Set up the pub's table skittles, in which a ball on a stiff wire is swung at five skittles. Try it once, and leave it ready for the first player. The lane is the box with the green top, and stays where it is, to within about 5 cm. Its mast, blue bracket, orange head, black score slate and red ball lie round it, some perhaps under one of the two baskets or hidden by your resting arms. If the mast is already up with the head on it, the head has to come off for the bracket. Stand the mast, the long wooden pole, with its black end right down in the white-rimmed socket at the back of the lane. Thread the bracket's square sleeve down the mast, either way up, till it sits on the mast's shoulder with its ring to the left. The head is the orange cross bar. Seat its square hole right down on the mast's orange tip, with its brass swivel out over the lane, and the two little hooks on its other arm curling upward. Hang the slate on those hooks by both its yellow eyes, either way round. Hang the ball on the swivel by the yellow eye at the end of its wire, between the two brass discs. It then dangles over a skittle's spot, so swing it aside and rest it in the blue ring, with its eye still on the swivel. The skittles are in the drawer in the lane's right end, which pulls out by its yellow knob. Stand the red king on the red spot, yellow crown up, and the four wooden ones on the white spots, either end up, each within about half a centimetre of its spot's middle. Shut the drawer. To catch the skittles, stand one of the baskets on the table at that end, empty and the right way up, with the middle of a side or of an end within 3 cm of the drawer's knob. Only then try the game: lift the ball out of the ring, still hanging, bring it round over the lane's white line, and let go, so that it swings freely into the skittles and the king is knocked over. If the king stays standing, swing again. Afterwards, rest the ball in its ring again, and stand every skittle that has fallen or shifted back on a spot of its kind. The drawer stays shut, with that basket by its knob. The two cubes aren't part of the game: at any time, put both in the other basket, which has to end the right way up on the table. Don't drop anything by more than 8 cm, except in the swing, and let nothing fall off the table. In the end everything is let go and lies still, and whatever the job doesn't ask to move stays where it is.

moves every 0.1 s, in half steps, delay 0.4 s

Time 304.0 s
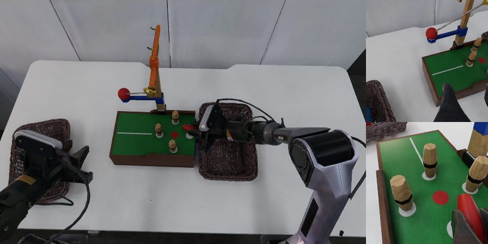C561 R505690352423552537546504589022 L435644313528553580594500466037

R547468554471572522490
R547470541470570526490
R546474533468568527490
R542476520467566529490
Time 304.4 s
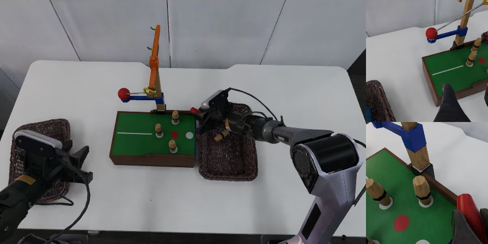C561 R512688364440556557577520561022 L435644313528553580594500466037

R538478513466566531490
R532482500466564533490
R527486490463562534490
R518488479461560535490
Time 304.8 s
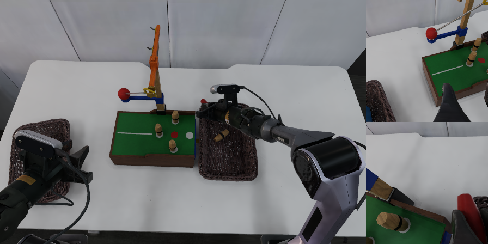C561 R520688369458563566590537522022 L435644313528553580594500466037

R512488472460560537490
R501488465458556536490
R495488458457556538490
R484486448455552540490
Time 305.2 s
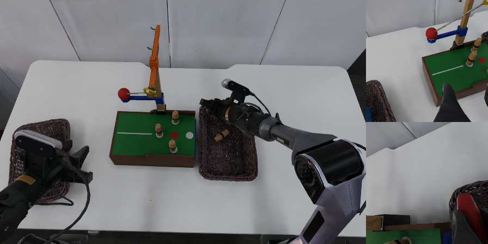C561 R524688368470571564585550485021 L435644313528553580594500466037

R478486442455552540490
R462482437452548541490
R455478434450546540490
R437478443448544541490
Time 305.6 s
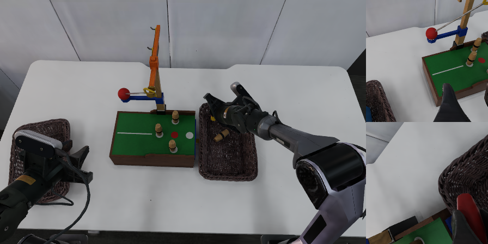C561 R524690360476582552561554442021 L435644313528553580594500466037

R424480451446542541490
R408488471449536540490
R402500484448532535490
R407506494454524531490
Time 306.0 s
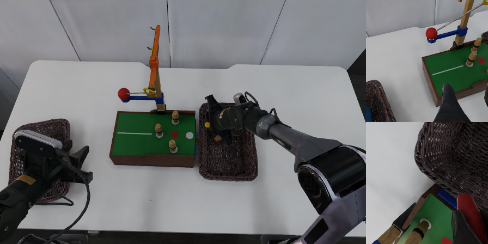C561 R517689350469589534531543415021 L435644313528553580594500466037

R413506496459520526490
R430502495468516521490
R442498495473512516490
R467496497482508509490
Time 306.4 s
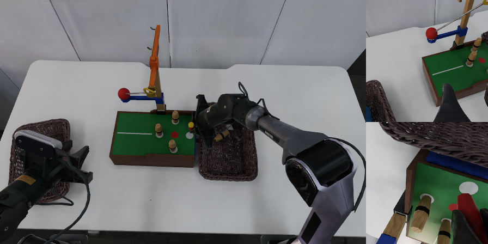C561 R502689347456588516508521403021 L435644313528553580594500466037

R484494497490504505490
R497492497
R499492497
R500492500
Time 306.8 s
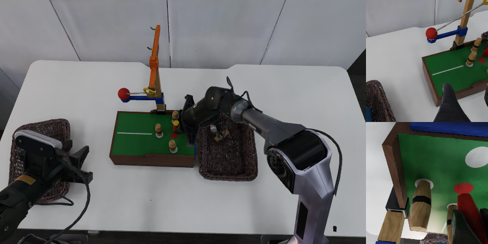C561 R491691347449586506499507400021 L435644313528553580594500466037

R500492500
R500492500
R502494501
R500494500
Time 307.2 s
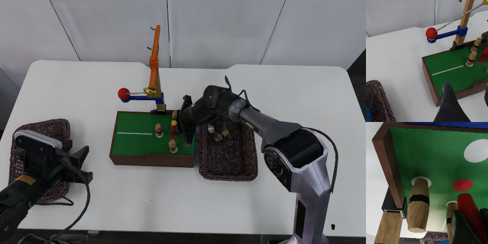C561 R491691347448585505499505400021 L435644313528553580594500466037

R501494503
R501494503
R500494500
R502496501
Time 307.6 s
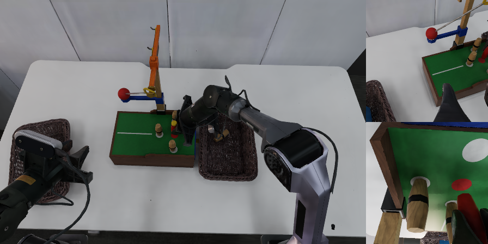C561 R491691347448585505499504400021 L435644313528553580594500466037

hold
hold
hold
hold
R502510501
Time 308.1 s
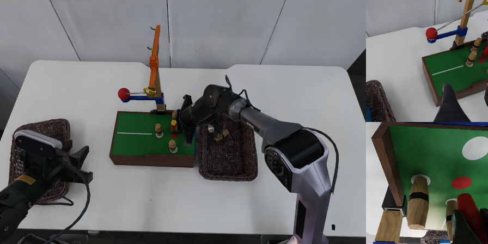C561 R491690347448585505498505400021 L435644313528553580594500466037

R502516501502502501490
R502520501
R504524501
R503524503
R503522503
R504522501
R504522501
